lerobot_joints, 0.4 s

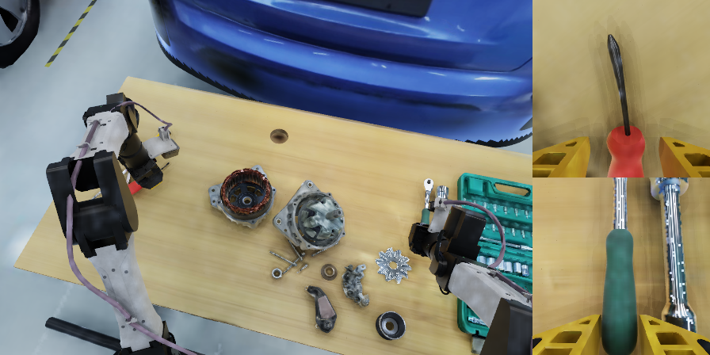R joints -4 105 48 5 -2 -3, 419 -252 26, 61 0 -79, 0 -100 0, 22. L joints 29 134 106 -61 2 64, 395 448 21, 3 -2 -100, -57 -82 0, 44. Camera 47 37 824, 46 12 -88, 26 -97 0
{"right_j1.pos": -4.0, "right_j2.pos": 105.0, "right_j3.pos": 48.1, "right_j4.pos": 4.7, "right_j5.pos": -2.0, "right_j6.pos": -3.1, "right_grip.pos": 24, "left_j1.pos": 29.2, "left_j2.pos": 134.0, "left_j3.pos": 105.8, "left_j4.pos": -61.4, "left_j5.pos": 2.0, "left_j6.pos": 64.4, "left_grip.pos": 46}

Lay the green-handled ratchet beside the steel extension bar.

{"right_j1.pos": -4.0, "right_j2.pos": 105.0, "right_j3.pos": 48.1, "right_j4.pos": 4.7, "right_j5.pos": -2.5, "right_j6.pos": -3.3, "right_grip.pos": 0, "left_j1.pos": 29.2, "left_j2.pos": 134.0, "left_j3.pos": 105.8, "left_j4.pos": -61.4, "left_j5.pos": 2.1, "left_j6.pos": 64.4, "left_grip.pos": 46}
